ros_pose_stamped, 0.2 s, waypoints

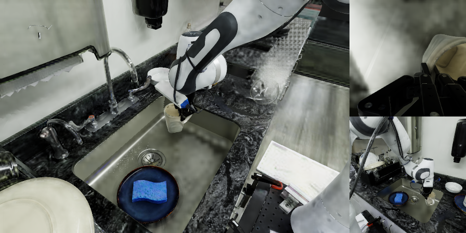R 549 -100 138, 4 -3 -100, 97 -23 4, 7. Camera 204 447 693, 43 -62 -65, -79 -61 5
pose: {position: {x: 0.5489, y: -0.1004, z: 0.1376}, orientation: {x: 0.784, y: 0.621, z: 0.008, w: 0.022}}
gripper: {position: 0.0071}

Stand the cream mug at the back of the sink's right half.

pose: {position: {x: 0.5588, y: -0.0959, z: 0.1152}, orientation: {x: 0.791, y: 0.611, z: 0.012, w: 0.017}}
gripper: {position: 0.0004}
